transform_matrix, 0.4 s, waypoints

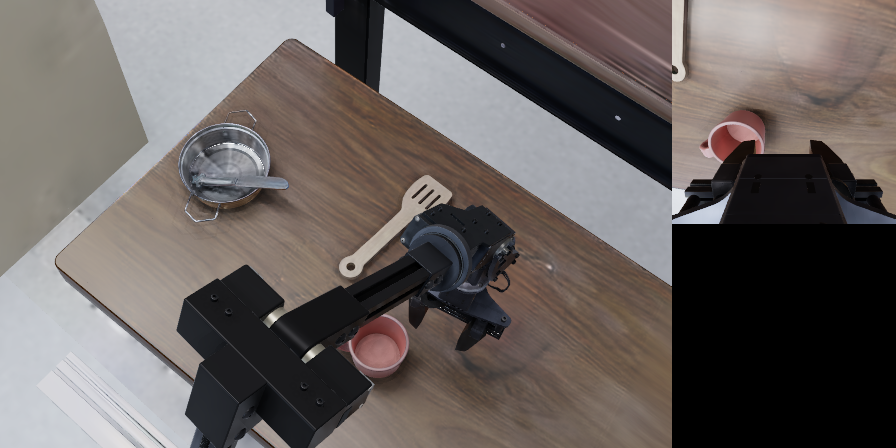R 316 -21 94, -14 1 -99, 22 -98 -4, 41. Camera 14 -150 922, 34 29 -89, 66 -75 0
matrix: 0.967 0.218 -0.135 0.316 0.221 -0.975 0.012 -0.021 -0.129 -0.041 -0.991 0.094; gripper: 0.041

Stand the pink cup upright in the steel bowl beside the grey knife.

matrix: 0.989 0.139 -0.049 0.279 0.142 -0.988 0.068 -0.010 -0.039 -0.074 -0.997 0.076; gripper: 0.036
